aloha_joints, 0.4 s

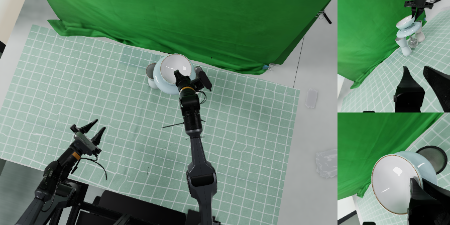R joints 24 134 -141 -4 64 67, 556 -49 198, 58 19 -79, -49 -69 -53, 11. L joints -2 51 -17 53 -21 -16, 286 219 210, 89 -33 -31, -44 -76 -48, 36. Camera 209 -82 1299, 18 5 -98, 27 -96 0
[-0.041, 0.884, -0.301, 0.919, -0.369, -0.279, 0.36, 0.427, 2.341, -2.463, -0.063, 1.123, 1.162, 0.11]

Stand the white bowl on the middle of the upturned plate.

[-0.041, 0.884, -0.301, 0.919, -0.369, -0.279, 0.36, 0.422, 2.341, -2.464, -0.059, 1.125, 1.157, 0.39]
